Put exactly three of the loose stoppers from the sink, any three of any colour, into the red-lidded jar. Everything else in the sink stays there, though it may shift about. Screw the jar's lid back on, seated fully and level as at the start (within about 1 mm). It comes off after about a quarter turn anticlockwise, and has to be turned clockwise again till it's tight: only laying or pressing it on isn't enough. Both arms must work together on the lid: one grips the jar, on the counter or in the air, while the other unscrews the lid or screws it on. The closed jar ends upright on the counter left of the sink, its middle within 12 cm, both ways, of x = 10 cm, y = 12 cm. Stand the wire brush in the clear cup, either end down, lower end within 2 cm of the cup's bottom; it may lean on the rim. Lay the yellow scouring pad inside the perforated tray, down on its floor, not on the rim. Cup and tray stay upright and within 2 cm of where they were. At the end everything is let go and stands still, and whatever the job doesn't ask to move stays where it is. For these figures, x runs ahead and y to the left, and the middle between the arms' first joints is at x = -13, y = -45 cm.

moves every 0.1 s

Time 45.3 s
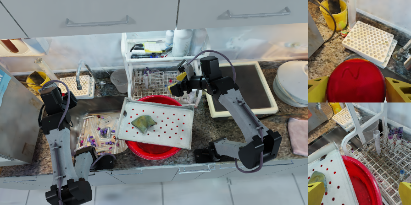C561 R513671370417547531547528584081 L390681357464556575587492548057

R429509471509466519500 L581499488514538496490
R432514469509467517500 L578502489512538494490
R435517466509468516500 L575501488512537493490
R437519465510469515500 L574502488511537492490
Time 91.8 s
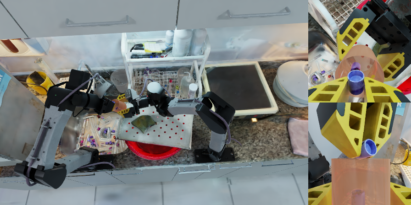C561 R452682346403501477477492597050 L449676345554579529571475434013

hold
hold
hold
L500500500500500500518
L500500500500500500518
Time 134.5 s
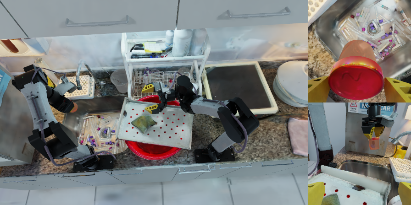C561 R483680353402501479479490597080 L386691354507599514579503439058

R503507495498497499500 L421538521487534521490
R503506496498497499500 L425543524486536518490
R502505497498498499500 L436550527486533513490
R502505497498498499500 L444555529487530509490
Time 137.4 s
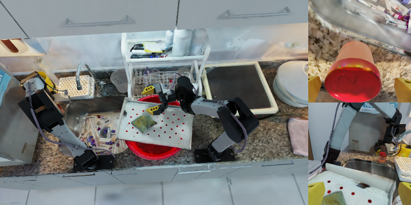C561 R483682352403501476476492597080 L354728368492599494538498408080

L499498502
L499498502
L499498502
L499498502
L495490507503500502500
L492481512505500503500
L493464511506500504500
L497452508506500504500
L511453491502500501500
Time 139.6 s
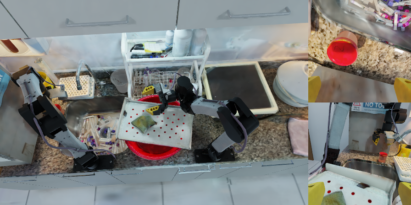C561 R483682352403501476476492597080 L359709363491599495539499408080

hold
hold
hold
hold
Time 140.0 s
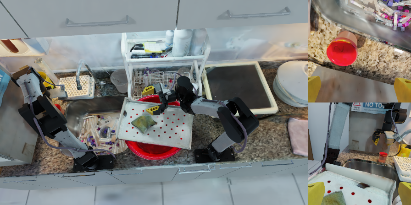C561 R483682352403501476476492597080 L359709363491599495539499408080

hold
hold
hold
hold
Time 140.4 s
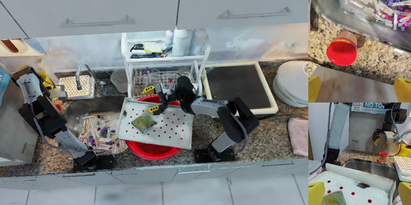C561 R483682352403501476476492597080 L359709363491599495539499408080

hold
hold
hold
hold
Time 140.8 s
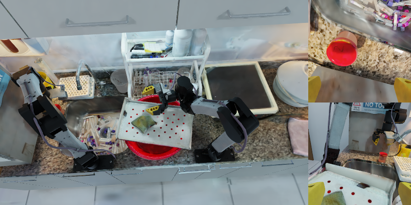C561 R483682352403501476476492597080 L359709363491599495539499408080

done
